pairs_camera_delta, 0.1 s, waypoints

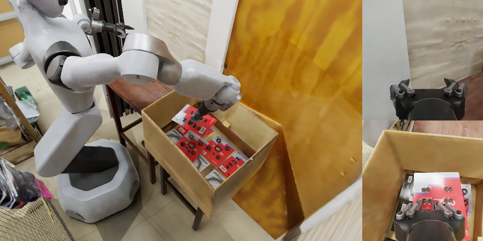R 45 6 1051, -39 39 84, 59 -59 55, 25. L -284 -536 1380, 92 3 40, 25 74 -62, 90. Camera 846, 5 -66 -75

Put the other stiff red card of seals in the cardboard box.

R: position x=-9 y=+82 z=+93 rotation rx=-0.1 ry=-2.0 rz=-1.7 grip=-24
